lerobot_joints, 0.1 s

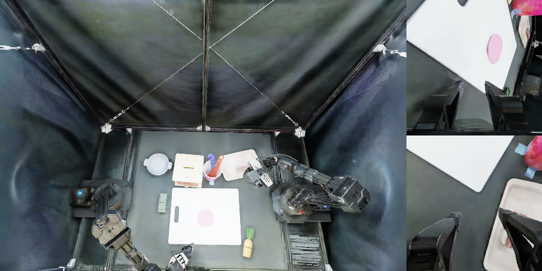R joints -47 -20 56 42 52 -108, 86 -236 99, -26 47 -84, 82 56 6, 52. L joints -48 37 2 56 70 -31, -215 51 43, 57 -54 -62, 40 -48 78, 35. Camera -213 6 1221, 45 0 -89, 2 -100 1
{"right_j1.pos": -47.4, "right_j2.pos": -19.8, "right_j3.pos": 56.5, "right_j4.pos": 42.3, "right_j5.pos": 52.3, "right_j6.pos": -108.4, "right_grip.pos": 83, "left_j1.pos": -48.5, "left_j2.pos": 36.6, "left_j3.pos": 1.5, "left_j4.pos": 55.8, "left_j5.pos": 69.8, "left_j6.pos": -31.4, "left_grip.pos": 55}

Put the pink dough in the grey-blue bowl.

{"right_j1.pos": -22.6, "right_j2.pos": -13.5, "right_j3.pos": 46.1, "right_j4.pos": 28.0, "right_j5.pos": 46.6, "right_j6.pos": -89.8, "right_grip.pos": 85, "left_j1.pos": -48.5, "left_j2.pos": 35.1, "left_j3.pos": 1.3, "left_j4.pos": 55.8, "left_j5.pos": 69.8, "left_j6.pos": -31.7, "left_grip.pos": 55}
